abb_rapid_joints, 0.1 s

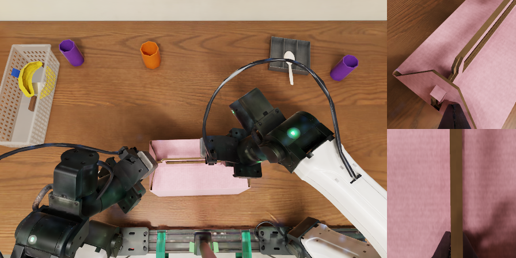R joints 37 77 68 -67 -19 -53, 188 -47 186, -2 39 -92, 100 3 -1, 6. L joints -16 33 41 -55 26 26, 161 133 206, 47 -57 -67, -77 -63 0, 0. Camera 61 33 788, 33 -1 -94, 0 -100 1
T_ROB_R: MoveAbsJ [36.8,77.1,67.9,-66.7,-19.4,-53.3], vmax, fine, tool0;
T_ROB_R: g_MoveTo 5.7;
T_ROB_L: MoveAbsJ [-16.1,33.3,41.3,-55.4,26.1,25.8], vmax, fine, tool0;
T_ROB_L: g_MoveTo 0.0;

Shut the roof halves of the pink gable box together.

T_ROB_R: g_MoveTo 1.7;
T_ROB_L: MoveAbsJ [-19.5,33.3,40.8,-53.2,22.3,21.4], vmax, fine, tool0;
